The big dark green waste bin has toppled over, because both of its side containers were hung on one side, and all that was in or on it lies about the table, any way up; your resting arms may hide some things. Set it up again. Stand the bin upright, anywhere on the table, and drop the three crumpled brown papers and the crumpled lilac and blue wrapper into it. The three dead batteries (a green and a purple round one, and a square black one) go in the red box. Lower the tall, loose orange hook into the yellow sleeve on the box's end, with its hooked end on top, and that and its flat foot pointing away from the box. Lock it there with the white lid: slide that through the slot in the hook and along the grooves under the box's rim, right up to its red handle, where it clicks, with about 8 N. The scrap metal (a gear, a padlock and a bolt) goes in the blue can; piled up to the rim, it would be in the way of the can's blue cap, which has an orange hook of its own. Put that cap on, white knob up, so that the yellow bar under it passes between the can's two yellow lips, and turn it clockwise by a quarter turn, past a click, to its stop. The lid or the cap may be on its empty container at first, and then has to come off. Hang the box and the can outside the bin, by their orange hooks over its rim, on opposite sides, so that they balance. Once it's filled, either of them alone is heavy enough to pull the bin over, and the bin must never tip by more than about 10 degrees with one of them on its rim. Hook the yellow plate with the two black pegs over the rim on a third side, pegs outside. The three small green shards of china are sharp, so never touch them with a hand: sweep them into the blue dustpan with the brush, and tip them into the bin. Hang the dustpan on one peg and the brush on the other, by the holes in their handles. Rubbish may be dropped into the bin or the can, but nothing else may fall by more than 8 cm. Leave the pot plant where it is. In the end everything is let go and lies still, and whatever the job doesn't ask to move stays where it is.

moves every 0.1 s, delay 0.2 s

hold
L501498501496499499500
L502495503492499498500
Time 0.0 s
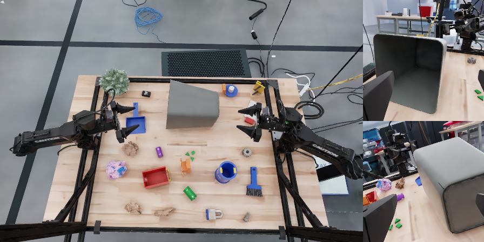C566 R561714344403508521522525594080 L454711346596504529530495405080

L504493504488498496500
L506492505485498496500
L508492506482497495500
L509491508479496494500
L512492508477496493500
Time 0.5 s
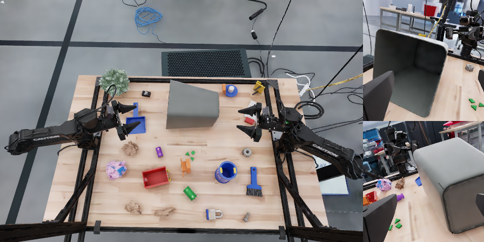C566 R561714344403508521522525594080 L456708348595506532533477408080

L514491510476495493500
L516492512475495492500
L518494513474495491500
L520496513474495491500
L520498514474494491500
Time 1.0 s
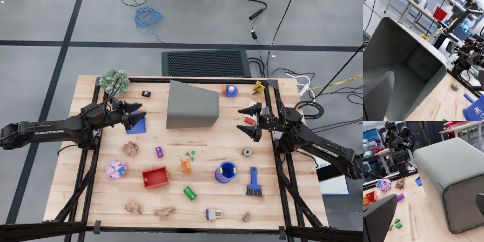C566 R561714344403508521522525594080 L463705352592509537535439429080

L521500514475494491500
L521502515476494491500
L520503515477494491500
L518505514479495492500
L516506513482495492500
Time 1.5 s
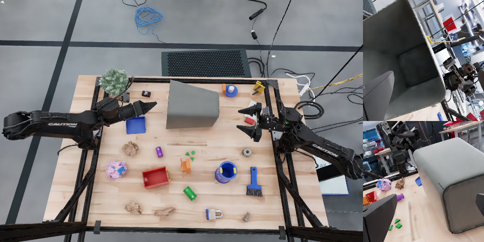C566 R561714344403508521522525594080 L474707359589516542531411467080

L515506511484496493500
L512506509487496494500
L509504506491497496500
L505502504495498498500
L502501501
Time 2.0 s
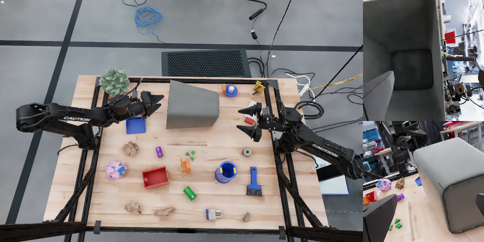C566 R561714344403508521522525594080 L481710365587518545522403496080

hold
hold
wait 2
L505496501500500498460
L510491502500499497460
L517493506500499498460
